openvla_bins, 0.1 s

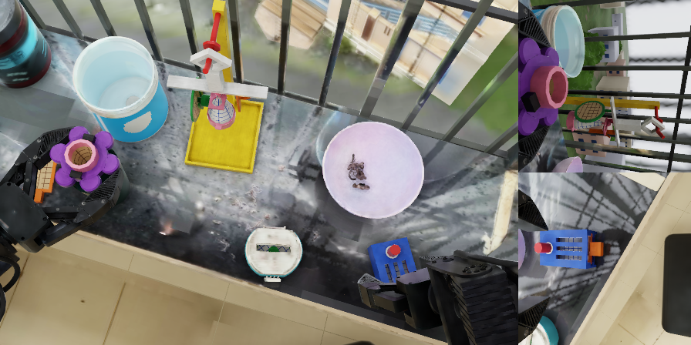R 188 140 799, -13 0 99, -96 26 -13, 77. L -217 -31 794, 66 -66 35, 74 64 -21, 86. Camera 891, 0 -29 -96

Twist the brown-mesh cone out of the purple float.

118 123 118 136 119 121 190 131 125 115 128 129 129 109
